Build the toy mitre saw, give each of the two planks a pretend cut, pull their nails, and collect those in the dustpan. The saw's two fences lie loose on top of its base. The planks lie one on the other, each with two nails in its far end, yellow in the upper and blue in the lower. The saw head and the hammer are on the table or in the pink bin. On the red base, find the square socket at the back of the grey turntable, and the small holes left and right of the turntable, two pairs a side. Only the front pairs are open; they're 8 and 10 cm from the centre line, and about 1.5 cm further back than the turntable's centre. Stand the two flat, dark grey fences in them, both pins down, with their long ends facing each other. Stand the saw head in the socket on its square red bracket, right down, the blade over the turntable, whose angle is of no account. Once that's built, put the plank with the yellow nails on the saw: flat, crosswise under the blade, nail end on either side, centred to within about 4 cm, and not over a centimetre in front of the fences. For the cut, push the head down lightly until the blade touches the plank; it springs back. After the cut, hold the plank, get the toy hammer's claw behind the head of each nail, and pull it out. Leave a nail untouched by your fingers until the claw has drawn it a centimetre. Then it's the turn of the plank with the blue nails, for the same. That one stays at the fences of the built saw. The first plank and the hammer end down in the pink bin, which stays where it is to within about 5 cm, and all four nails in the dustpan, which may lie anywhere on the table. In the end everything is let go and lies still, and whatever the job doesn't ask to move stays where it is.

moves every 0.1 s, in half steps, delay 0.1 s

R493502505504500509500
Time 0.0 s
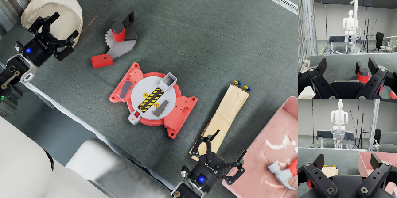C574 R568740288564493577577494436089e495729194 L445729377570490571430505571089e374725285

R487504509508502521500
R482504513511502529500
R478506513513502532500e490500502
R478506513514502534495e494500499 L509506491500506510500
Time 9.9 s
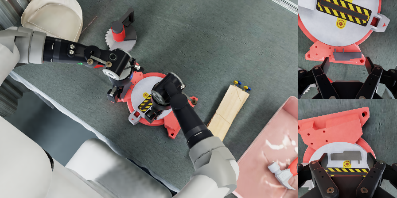C574 R517769316500600500432500426077e541691259 L487767333499600500542501591078e422694335

R498512501 L499514498
R497514500e498486514 L499514498
R496514498e496482515 L499514498
R507504503499498496495 L500508500501502502495e506496501
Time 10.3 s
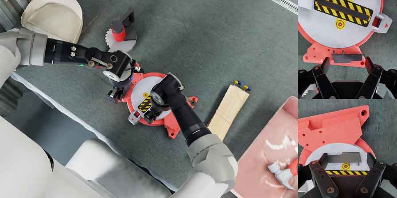C574 R517771316500600500432500426077e540691260 L487769333499600500542501591078e423695335

R501502502499500498495 L500504500501502502495e507494503
R498500501500500500493 L501500502500500500493
R500500500500500500493 L498500501500500500493
R500500500500500500493 L498500501500500500493
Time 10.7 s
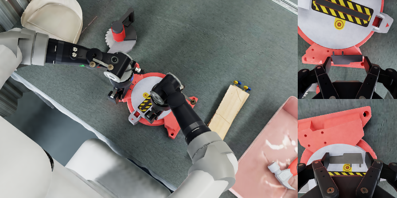C574 R517772316501600500432500426070e540689261 L487770333498600500543501590071e424694335

R500500500500500500493 L500500500500500500493
R500500500500500500493 L500500500500500500493
R500500500500500500493 L500500500500500500493
R500500500500500500495 L500500500500500500495
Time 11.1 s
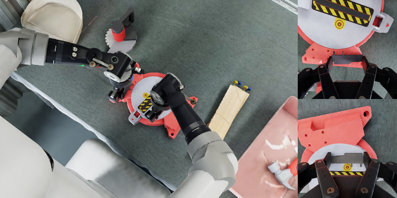C574 R517772316501600500432501426065e540689261 L487770333498600500543501590065e424694335

R500500500500500500495 L500500500500500500495
R500500500500500500507 L500500500500500500507
hold
hold
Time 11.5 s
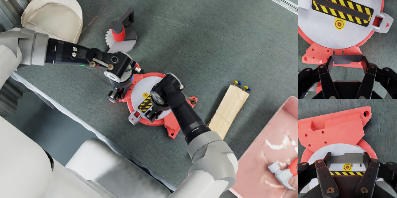C574 R517772316501600500432501426064e540689261 L487770333498600500543501590065e424694335

hold
R500496500 L500496500
R500492500501500502500 L500492500
R501486502504496502500 L500484500500498500500
R505482504507494500500 L501478502499494498500
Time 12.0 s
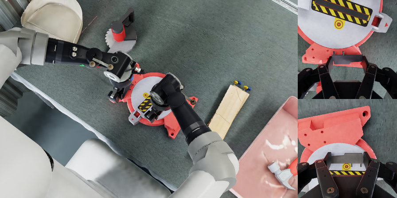C574 R517771316501600500433501426064e540689261 L486769333498600500543501590065e424694335

R506480505511488495500 L503472505494486499500
R509482506512482489500e517468503 L503470508492480499500
R512488506510476483500e511464512 L504474509490472497500
R517488510511474478500 L504478509489468498500
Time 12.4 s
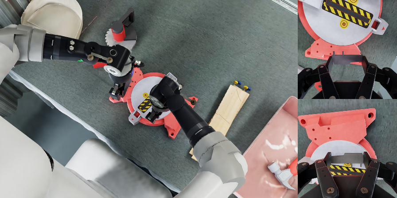C574 R518768317506600508442510419065e543685260 L487763334499600495532505595065e422692336

R511492509511472478500 L506478508489466498500
R509492509511472480500 L504480509489464498500
R509492509511472480500 L503480508489464498500
R510492508509472479500e499470516 L504480509487464499500
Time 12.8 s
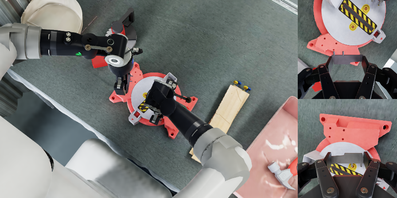C574 R521766319519596519462525411065e544681262 L489759335503599487506513599065e420692337

R509494506509472479500e497468517 L504480509486464498500e491488509
R511490512513470476500 L504480509488464496500e489488508
R509492509511472478500 L504478512489466498500
R507492507509472479500 L506478508488466496500
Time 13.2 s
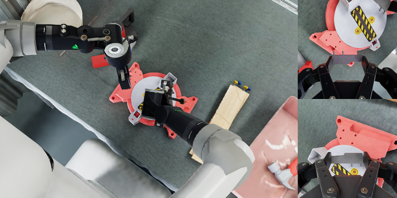C574 R524764321530590532487537408065e544677264 L490754338510597478480523595065e418691338

R507492507509472479500 L504480509489464498500
R507494507509474479500 L506480508487464499500
R507494507511474478500 L506478505486466498500
R506494505510474476500e490486514 L503480508488464496500
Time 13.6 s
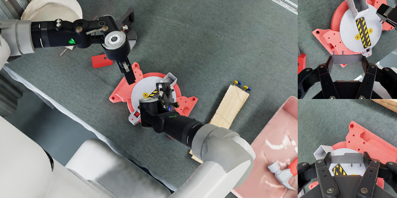C574 R526763323536581546513544411065e544675265 L491750340517595473456532584065e416691338

R504496502509476474500e485488518 L504480509488464496500
R502494503510478473500 L506480508488466496500
R500498500509480471500 L506480508489466498500
R499498498509480471500 L505480507487466499500
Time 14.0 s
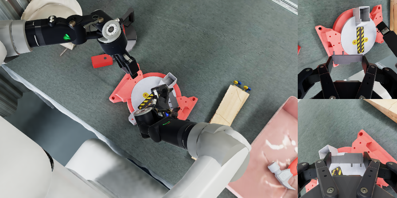C574 R528761324542569559536546419065e541674267 L492746342527592470437540566065e413692338

R496500498508478473500 L503482505489472498500
R499502498508480473500 L503486505493478497500
R499500498509480471500 L502494503496488498500
R500500497509480471500
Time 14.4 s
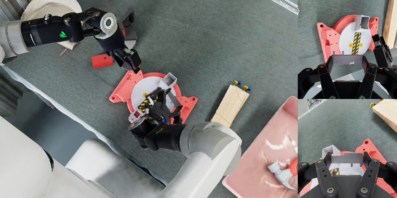C574 R528760324546555570558542430065e536676270 L493742343534589470426545550065e412693338

R491512491504482478500
R490508497501490487500
R490490514501490492500
R504496502
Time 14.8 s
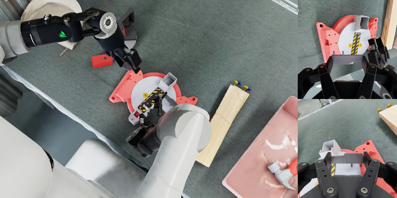C574 R526762323545548576569536437065e524673278 L493742343534589470426545550065e411693338

hold
Re503502498
hold
hold
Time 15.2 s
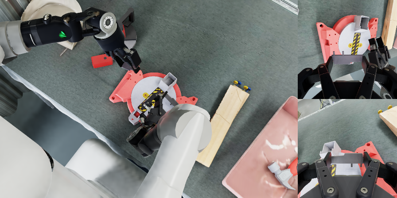C574 R527761323545547576569536437065e524673278 L493742343534589470426545549065e411693338

hold
hold
R507498503500494500500
R511496505499490498500
R516494506499492498500
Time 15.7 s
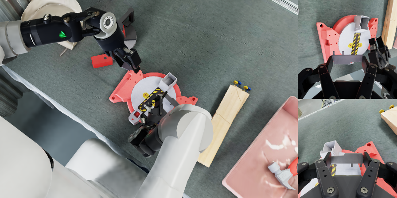C574 R527761324543548577571535439065e526673277 L493742343534589470426545549065e411693338

R511496505e539504480
R511496505497496500500e548506474
R514500500497496502500
R512496504498492501500
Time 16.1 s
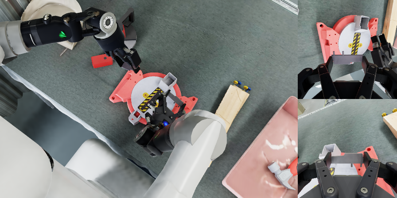C574 R529761325539548578574534442065e531672274 L493742343534589470426545549065e411693338

R510496503
R506498501e515504490
Re513508491
hold
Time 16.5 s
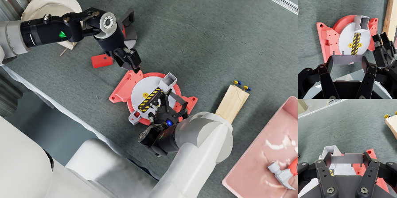C574 R530760325536549579576534444065e534672273 L493742343534589470426545549065e411693338

hold
Re520514483
Re539528465
R503502498e544536454
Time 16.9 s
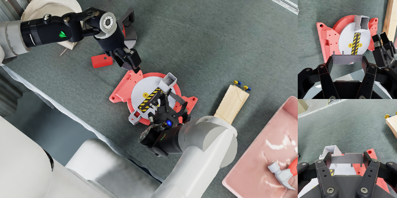C574 R530760326536548580576533445065e537674270 L493742343534589470426545549065e411693338

R502502496e538538454
R502504496e533542453
R500504497e529544450
R502504496e523548449
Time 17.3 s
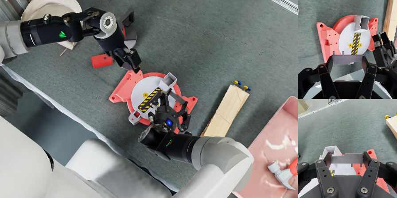C574 R530759326536548580577533445065e545682261 L493742343534589470426545549065e411693338

R501504494e518548448
R501506494e512550448
R501506494e505552448
R501506494e500552448
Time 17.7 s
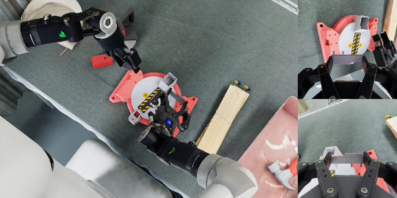C574 R530759326536548580577533445064e548691250 L493742343534589470426545549065e411693338

R500506493e494552450
R500506493e487552450
R499506496e483552451
R499508496e477552453
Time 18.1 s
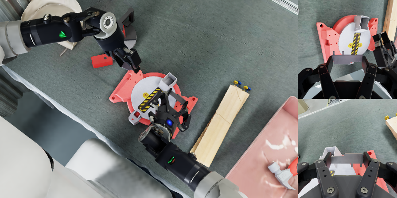C574 R530759326536548580577533445064e547702239 L493742343534589470426545549065e411693338

R498508494e471550455
R500508493e467548457
R497506495e461546459
R492506496e456546462
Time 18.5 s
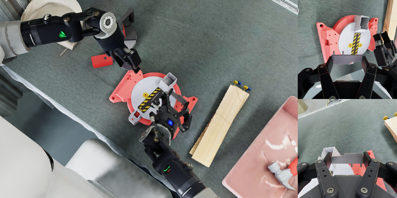C574 R531759326537548580576533445064e541712230 L493742343534589470426545549065e411693338

R492506496e451544466
R495506496e448542468
R493506497e443538472
R493506497e440536474
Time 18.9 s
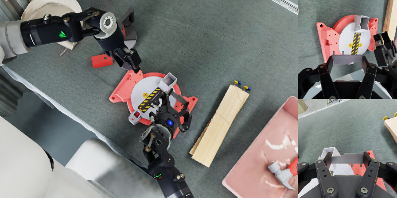C574 R531759325537548579576533445064e532720223 L493742343534589470426545549065e411693338

R493506497e439532479
R493508497
R494508499
R498502501
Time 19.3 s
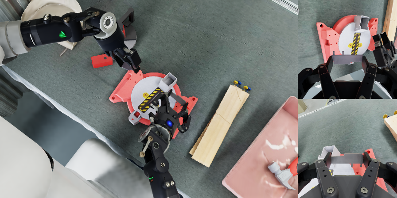C574 R531760325537549579576534444064e523725219 L493742343534589470426545549065e411693338

hold
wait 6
R497500500503500490500
R496500498507498483500
R491504494508496477500
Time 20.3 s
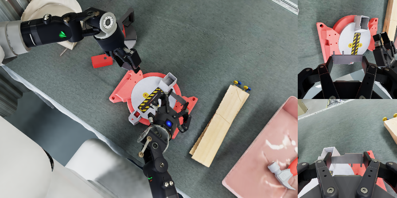C574 R531760325539545580577531445064e522726219 L493742343534589470426545549065e411693338

R494506492509498471500
R493506493509498471500e468512489
R491506494509496471500e466512487
R493508493510498473500
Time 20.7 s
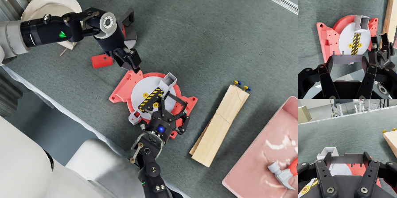C574 R530760324545530584584518449064e518727217 L493742343534589470426545549065e411693338

R494506492511498470500
R493508493509498474500
R494512495505502479500
R493510497504504485500
